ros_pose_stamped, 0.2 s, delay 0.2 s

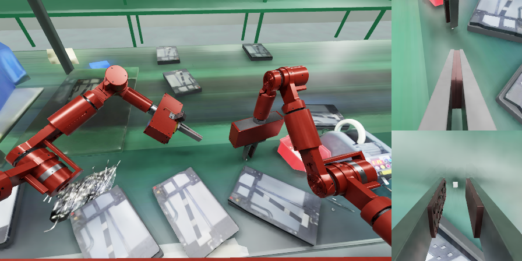R 525 -194 27, -1 0 -100, 35 -94 0, 19. L 544 -11 101, -14 -81 -58, -98 18 0, 0. Base. Head 0 45. Camera 108 0 569, 71 -1 -71, -1 -100 0
right_pose: {position: {x: 0.5247, y: -0.1935, z: 0.0267}, orientation: {x: -0.984, y: -0.178, z: 0.002, w: 0.001}}
right_gripper: {position: 0.0190}
left_pose: {position: {x: 0.5438, y: -0.0111, z: 0.1005}, orientation: {x: 0.570, y: -0.680, z: 0.296, w: 0.354}}
left_gripper: {position: 0.0000}
base: {forward: 0.0000, left: 0.0000, turn_left: 0.000}
head: {pan: 0.000, tilt: 0.784}

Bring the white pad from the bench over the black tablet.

right_pose: {position: {x: 0.5248, y: -0.1925, z: 0.0214}, orientation: {x: -0.984, y: -0.178, z: 0.002, w: 0.002}}
right_gripper: {position: 0.0187}
left_pose: {position: {x: 0.5439, y: -0.0110, z: 0.1006}, orientation: {x: 0.570, y: -0.681, z: 0.296, w: 0.353}}
base: {forward: 0.0000, left: -0.0001, turn_left: 0.000}
head: {pan: 0.000, tilt: 0.781}
